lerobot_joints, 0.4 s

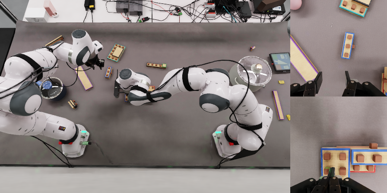R joints 57 46 14 -84 -12 128 -15, 262 144 60, -2 1 -100, 100 0 -2, 0. L joints -14 -6 -5 -142 1 136 -19, 438 376 171, 0 1 -100, -2 -100 -1, 49. Camera -154 26 1214, 34 1 -94, 1 -100 -1
{"right_j1.pos": 56.9, "right_j2.pos": 46.3, "right_j3.pos": 14.0, "right_j4.pos": -83.6, "right_j5.pos": -11.9, "right_j6.pos": 127.9, "right_j7.pos": -15.2, "right_grip.pos": 0, "left_j1.pos": -14.2, "left_j2.pos": -5.5, "left_j3.pos": -4.8, "left_j4.pos": -141.8, "left_j5.pos": 0.9, "left_j6.pos": 136.3, "left_j7.pos": -18.7, "left_grip.pos": 55}

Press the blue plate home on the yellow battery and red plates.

{"right_j1.pos": 57.7, "right_j2.pos": 48.3, "right_j3.pos": 13.1, "right_j4.pos": -82.2, "right_j5.pos": -12.7, "right_j6.pos": 128.4, "right_j7.pos": -14.3, "right_grip.pos": 0, "left_j1.pos": -14.2, "left_j2.pos": -5.5, "left_j3.pos": -4.8, "left_j4.pos": -141.8, "left_j5.pos": 0.9, "left_j6.pos": 136.3, "left_j7.pos": -18.6, "left_grip.pos": 54}
